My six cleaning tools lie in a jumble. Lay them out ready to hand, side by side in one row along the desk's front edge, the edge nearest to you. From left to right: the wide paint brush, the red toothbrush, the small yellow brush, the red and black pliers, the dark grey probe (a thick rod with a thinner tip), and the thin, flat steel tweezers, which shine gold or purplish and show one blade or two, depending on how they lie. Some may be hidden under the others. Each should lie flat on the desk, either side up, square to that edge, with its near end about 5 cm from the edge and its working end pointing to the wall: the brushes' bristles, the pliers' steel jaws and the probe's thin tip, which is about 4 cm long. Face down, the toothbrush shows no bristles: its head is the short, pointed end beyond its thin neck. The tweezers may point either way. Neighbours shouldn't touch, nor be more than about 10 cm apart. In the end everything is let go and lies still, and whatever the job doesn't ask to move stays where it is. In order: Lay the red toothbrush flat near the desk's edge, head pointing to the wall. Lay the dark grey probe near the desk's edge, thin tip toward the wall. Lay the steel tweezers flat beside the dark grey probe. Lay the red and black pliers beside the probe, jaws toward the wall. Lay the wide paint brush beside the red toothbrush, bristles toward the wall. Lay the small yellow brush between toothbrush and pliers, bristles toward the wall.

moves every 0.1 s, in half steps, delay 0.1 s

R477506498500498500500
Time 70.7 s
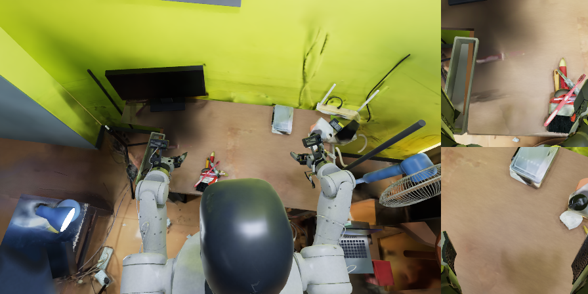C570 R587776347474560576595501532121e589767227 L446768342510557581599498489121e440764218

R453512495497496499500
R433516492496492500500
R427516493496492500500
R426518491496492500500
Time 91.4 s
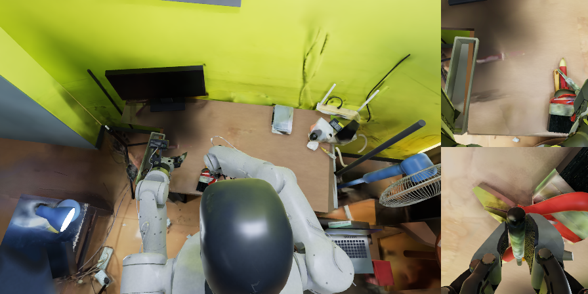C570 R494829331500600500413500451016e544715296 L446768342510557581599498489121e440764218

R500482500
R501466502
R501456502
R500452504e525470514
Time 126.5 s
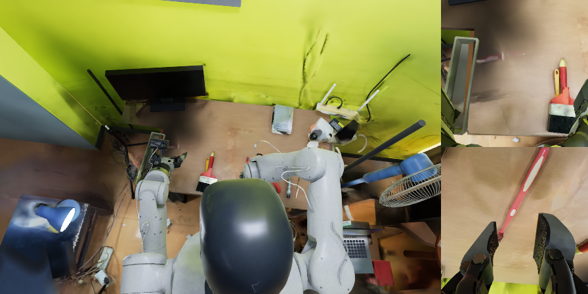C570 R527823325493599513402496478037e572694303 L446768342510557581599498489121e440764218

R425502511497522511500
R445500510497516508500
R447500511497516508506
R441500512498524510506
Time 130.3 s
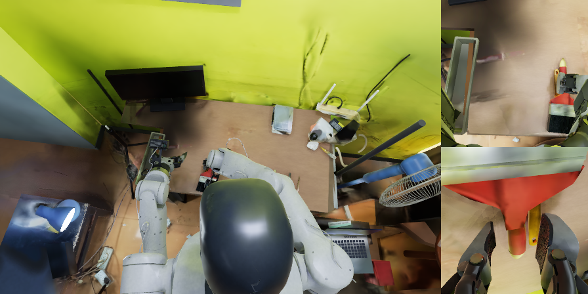C570 R483836341479597515405476518029e544725292 L446768342510557581599498489121e440764218

R500500500500500500472e506508499
R502502499498502501476
R502502499500500500476
R503500501500500500476
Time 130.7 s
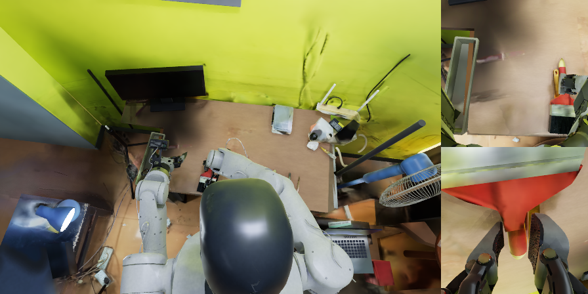C570 R483836341479597515405476518026e545726292 L446768342510557581599498489121e440764218

R503492501
R503484501
R500468504
R500458504
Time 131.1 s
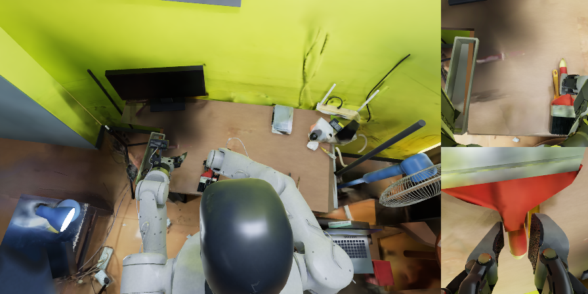C570 R483833341479597515404477518025e547723294 L446768342510557581599498489121e440764218

R500454504
R500456504
R499474503
R499490503
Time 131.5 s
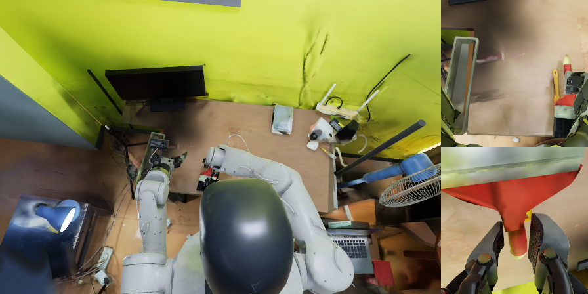C570 R483826341479597515404476518025e550718297 L446768342510557581599498489121e440764218

hold
hold
hold
R504498500500518500490
R511498499499534498490
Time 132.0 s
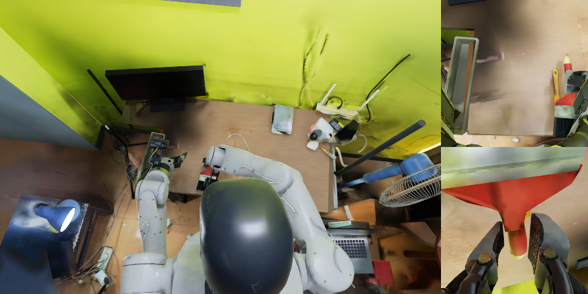C570 R484825342480597517406477523025e551718297 L446768342510557581599498489121e440764218

R510502493497536499490
R509502491498536501490
R511502490497538499490
R511504490497538499490
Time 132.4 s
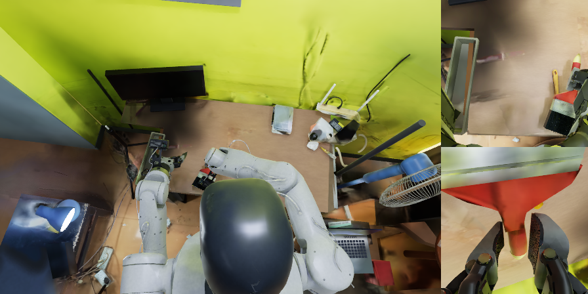C570 R487825342488597521416478549025e554721297 L446768342510557581599498489121e440764218

R507504492498536501490
R509504491496536502490
R510502493497538499490e497508495
R510502493497538499490e493506495
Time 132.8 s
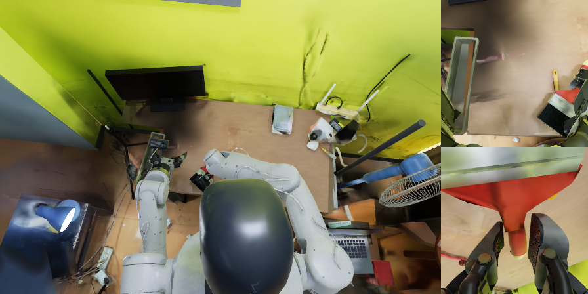C570 R490826340494597522433480571025e555725296 L446768342510557581599498489121e440764218

R507500496499536498490
R508502494498538501490
R505502493498538501490
R507502492497536499490
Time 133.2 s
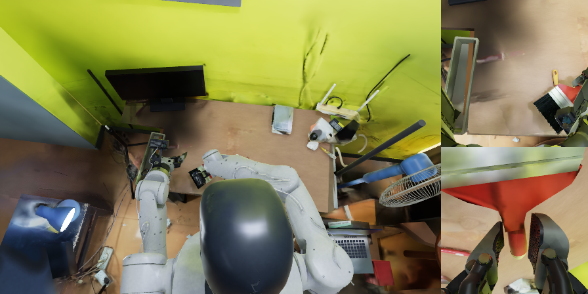C570 R492826340502597522455481587025e554727295 L446768342510557581599498489121e440764218

R508500494498538501490
R505500493498538501490
R508502494498536501490
R506502495498538501490
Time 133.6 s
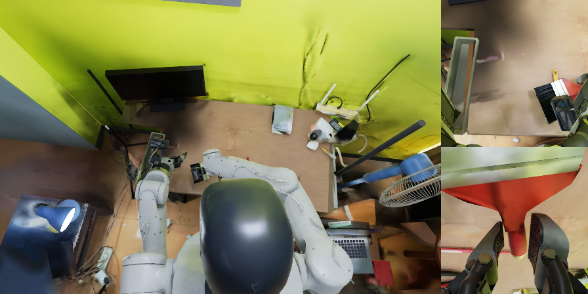C570 R495826339508598520481481596025e553729293 L446768342510557581599498489121e440764218

R507502492496538502490
R507502492496538502490
R508502494497538499490
R506502495498536501490
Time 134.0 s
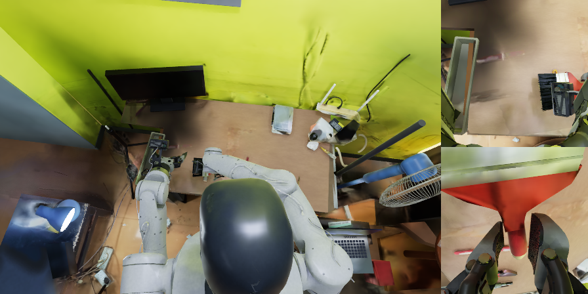C570 R498826339513598515510483598025e551731292 L446768342510557581599498489121e440764218

R505502493498536501490
R510502493496538502490
R508502494496538502490
R508502494498538501490
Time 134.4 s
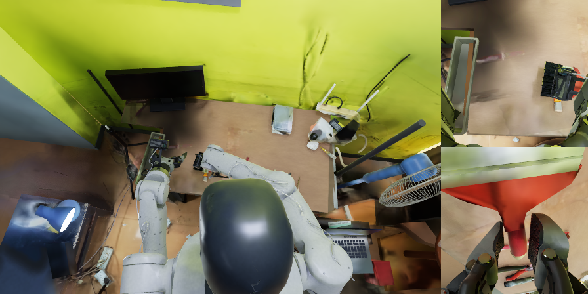C570 R500826338516598510537485592025e550732291 L446768342510557581599498489121e440764218

R508502494498538501490
R507502492498538501490
R508502494498538501490
R505502493497536504490
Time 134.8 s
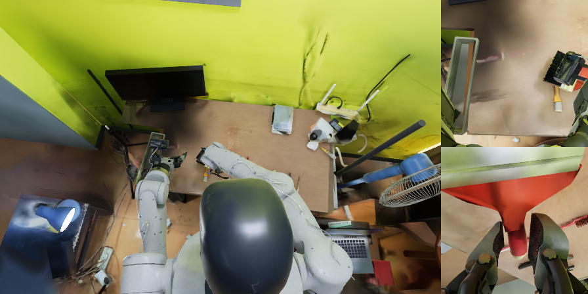C570 R503826337518598504562486577025e549733290 L446768342510557581599498489121e440764218

R508504494497538504490
R511504495498538501490
R513506495498538501490
R511504495498538501490
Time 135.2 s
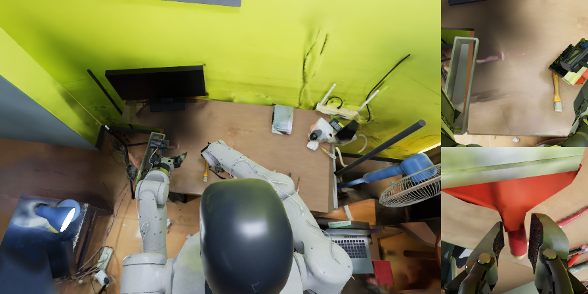C570 R504827336516599498581488558025e549734289 L446768342510557581599498489121e440764218

R513506495498538501490
R513506495499538503490
R513506495499540503490
R512508496499538503490
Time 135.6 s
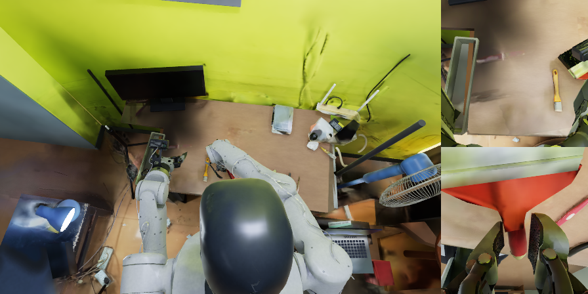C570 R507827335514599493594489532025e551735289 L446768342510557581599498489121e440764218

R510508497499538503490
R512508496499538503490
R512510496499538503490
R509512495499538503490
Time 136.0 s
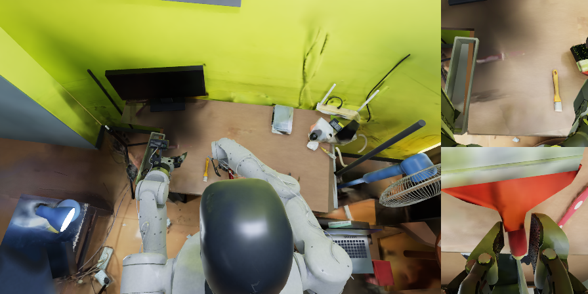C570 R509829335510599490599491504025e554737289 L446768342510557581599498489121e440764218

R506512495499532503490
R504512495498526501490
R504516498500514500490
R499518498
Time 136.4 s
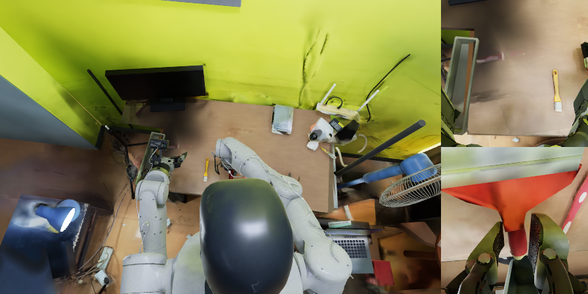C570 R511831335507599488599491485025e555739288 L446768342510557581599498489121e440764218

R495516494
R495514496
R496514497
R496514497
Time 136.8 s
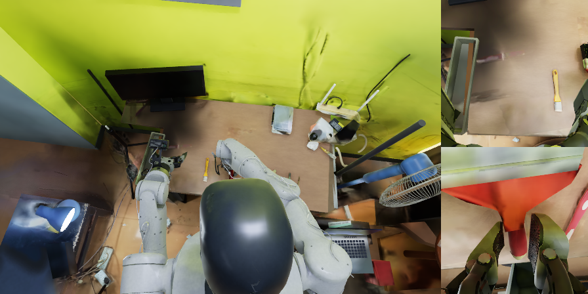C570 R511834335507599488599492485025e553739287 L446768342510557581599498489121e440764218

R496510497
R496504497498500501515
R496500497500500500515
R495500498500500500512
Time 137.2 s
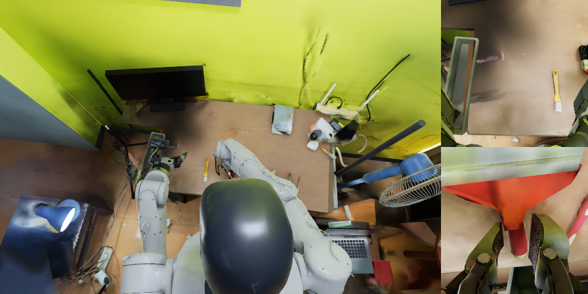C570 R511836335506599488599492485037e551739286 L446768342510557581599498489121e440764218

hold
hold
hold
hold
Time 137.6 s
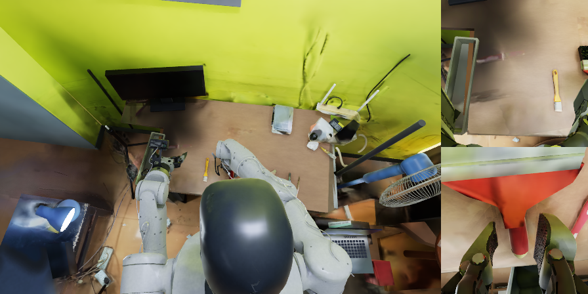C570 R510836334507599488599492485039e550739286 L446768342510557581599498489121e440764218

hold
hold
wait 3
R500478500
R500454500
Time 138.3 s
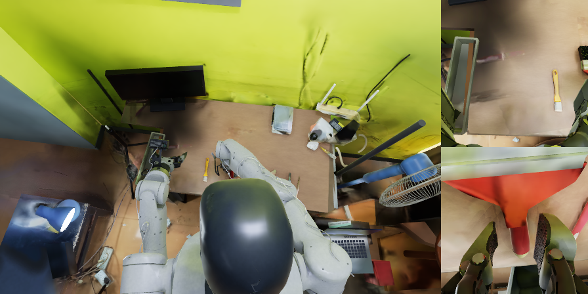C570 R509834334506599487599492485039e551739287 L446768342510557581599498489121e440764218

R488450511504498500500
R473458518507500501500
R456470516513498503500
R448482513516496505500
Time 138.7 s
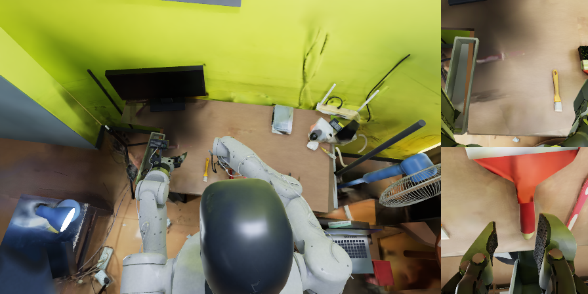C570 R505826337506600493599493485039e554739288 L446768342510557581599498489121e440764218

R451492509520496508500
R456496507522498509500
R452502493520500512500
R453504492520498512500
